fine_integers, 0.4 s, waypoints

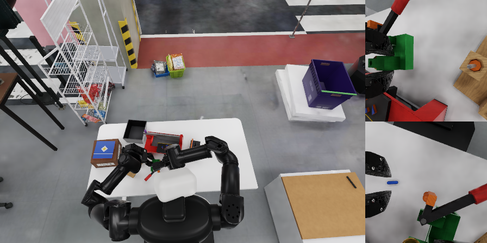R 358 36 59, -2 8 -100, 93 37 2, 24. L 416 155 111, 3 -43 -90, 100 5 0, 26. Camera -113 -26 1424, 55 -2 -84, -4 -100 0
35791,3586,5944,-17246,-25546,-899,2448,41563,15470,11060,19138,20167,-4330,2595

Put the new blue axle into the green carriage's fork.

35443,3409,1597,-16903,-26087,-327,2366,41570,15470,11065,19150,20162,-4310,1544
